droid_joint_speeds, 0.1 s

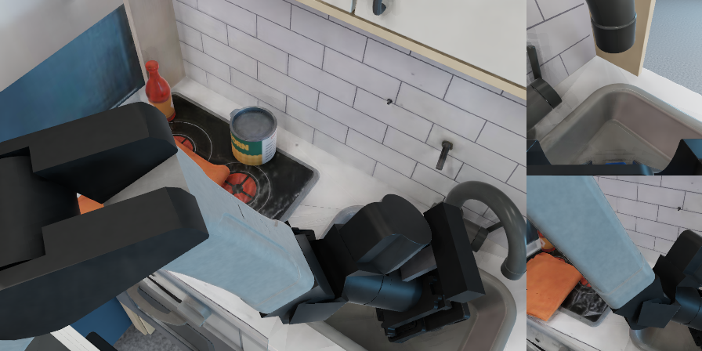R joints -33 125 63 28 14 11, 413 -312 30, 54 -65 -54, -78 -63 -3, 44. Camera 113 -278 638, 46 33 -82, 58 -81 0

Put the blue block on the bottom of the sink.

[0.00, 0.00, 0.00, 0.00, 0.00, 0.00, 0.45]
